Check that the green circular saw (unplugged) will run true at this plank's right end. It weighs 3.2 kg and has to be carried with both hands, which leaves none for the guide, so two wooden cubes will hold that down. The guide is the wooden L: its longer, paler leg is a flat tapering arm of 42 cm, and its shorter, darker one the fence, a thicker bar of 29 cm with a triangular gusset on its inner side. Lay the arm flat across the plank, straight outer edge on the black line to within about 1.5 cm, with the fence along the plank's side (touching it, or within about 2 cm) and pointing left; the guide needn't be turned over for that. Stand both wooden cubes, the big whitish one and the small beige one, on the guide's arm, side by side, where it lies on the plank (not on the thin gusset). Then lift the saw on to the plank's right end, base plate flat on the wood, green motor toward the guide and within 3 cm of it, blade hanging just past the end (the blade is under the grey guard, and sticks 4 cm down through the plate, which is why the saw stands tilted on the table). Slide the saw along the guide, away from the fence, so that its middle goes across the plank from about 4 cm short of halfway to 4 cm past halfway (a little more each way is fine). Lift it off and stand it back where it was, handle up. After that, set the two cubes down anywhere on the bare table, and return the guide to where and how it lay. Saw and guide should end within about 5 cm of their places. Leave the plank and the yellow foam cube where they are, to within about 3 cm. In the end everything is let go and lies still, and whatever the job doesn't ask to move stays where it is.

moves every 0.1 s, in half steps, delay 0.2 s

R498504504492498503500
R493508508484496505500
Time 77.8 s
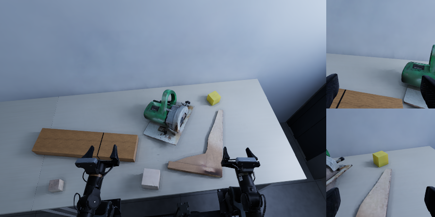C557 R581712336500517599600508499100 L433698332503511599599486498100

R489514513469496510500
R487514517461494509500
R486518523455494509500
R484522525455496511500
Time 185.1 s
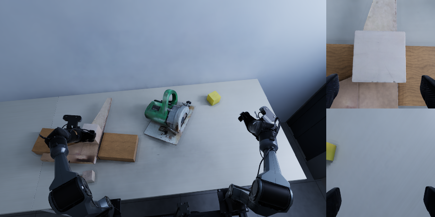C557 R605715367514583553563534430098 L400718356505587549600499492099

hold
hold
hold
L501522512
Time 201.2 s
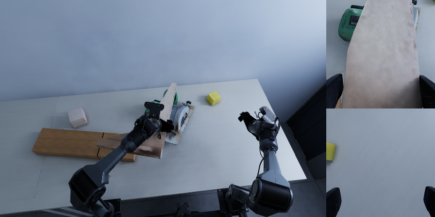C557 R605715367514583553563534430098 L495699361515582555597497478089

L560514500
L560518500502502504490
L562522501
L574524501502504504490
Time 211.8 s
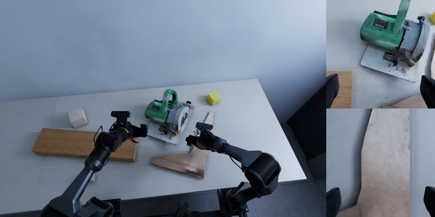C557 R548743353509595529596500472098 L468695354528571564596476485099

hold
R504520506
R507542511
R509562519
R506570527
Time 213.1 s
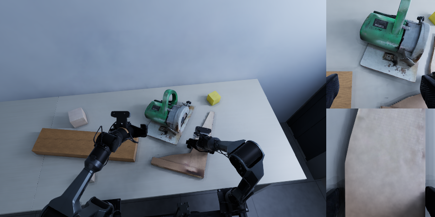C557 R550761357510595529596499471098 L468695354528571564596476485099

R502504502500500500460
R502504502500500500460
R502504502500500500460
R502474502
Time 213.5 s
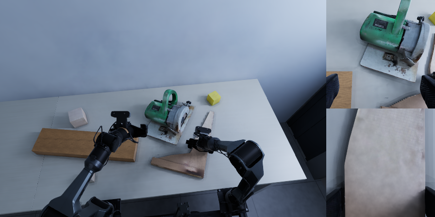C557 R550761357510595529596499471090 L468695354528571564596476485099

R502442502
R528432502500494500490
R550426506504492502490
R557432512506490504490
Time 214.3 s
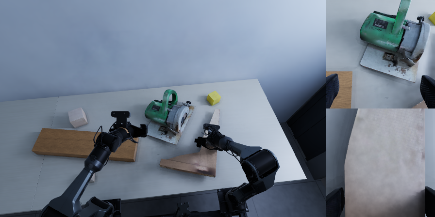C557 R564753355511596525598495478090 L467695354528571564596476485099

R512498521512494507490
R496504524513498509490
R490508523514500507490
R492510521512502507490
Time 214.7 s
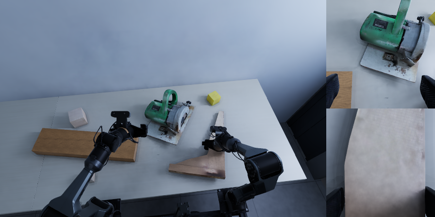C557 R570756354509597525598496483090 L468695354528571564596476485099

R495504520510502505490
R493500520510502505490
R493500520510502505490
R493504518508502505490
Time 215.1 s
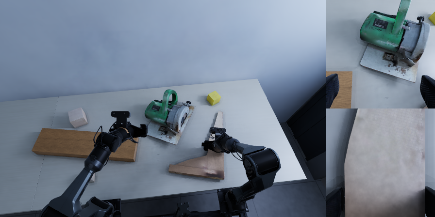C557 R570760355508596526598496483090 L468695354528571564596476485099

R493504518508502505490
R493506516506502504490
R495504512506502504514
R495500508504504504510
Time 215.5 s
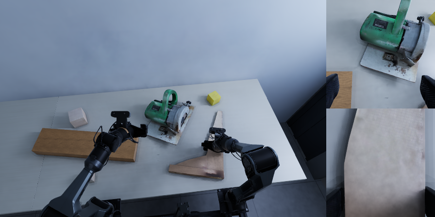C557 R569761356507596528599497484090 L468695354528571564596476485099

R498500506502504502509
hold
hold
hold
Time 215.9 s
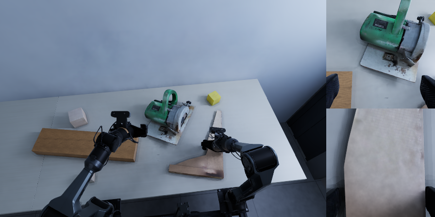C557 R569761357507595529598498483098 L468695354528571565596476485099

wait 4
R496480496
R497462488
R496430478
R494406471
R492408473
R492420475
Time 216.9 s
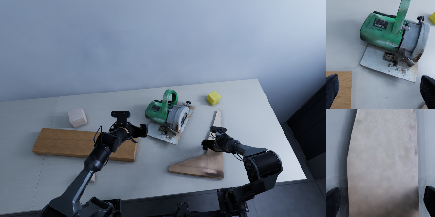C557 R569753354507595529598498482098 L468695354528571565596476485099

R495448484
R495470492
R494484496
R494486500
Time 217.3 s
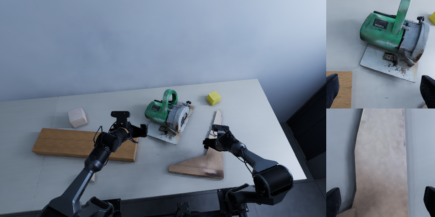C557 R569745351508596528598497481098 L468695354528571565596476485099

R494486500
R496486500
R496490502
R498494502
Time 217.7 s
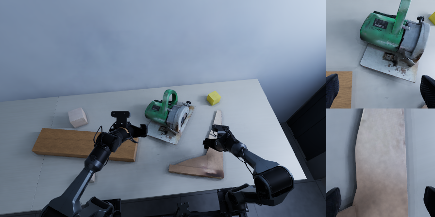C557 R569744351507596528598498482098 L468695354528571565596476485099

hold
hold
hold
hold
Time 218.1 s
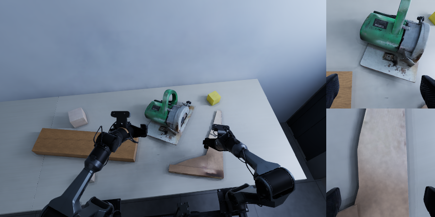C557 R568744351507595529598499482098 L468695354528571565596476485099

hold
hold
hold
hold
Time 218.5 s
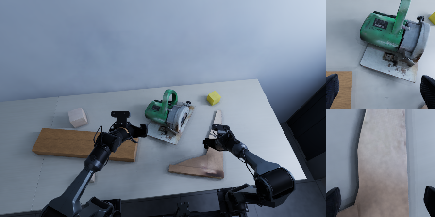C557 R568744351507595529598499482098 L468695354528571565596476485099

hold
hold
hold
hold
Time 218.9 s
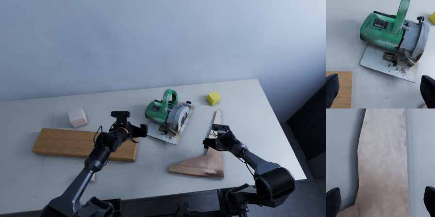C557 R568744351507595529598499482098 L468695354528571565596476485099

hold
hold
hold
hold
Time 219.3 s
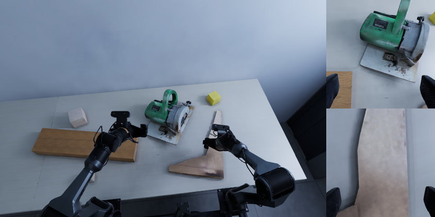C557 R568744351507595529598499482098 L468695354528571565596476485099

done
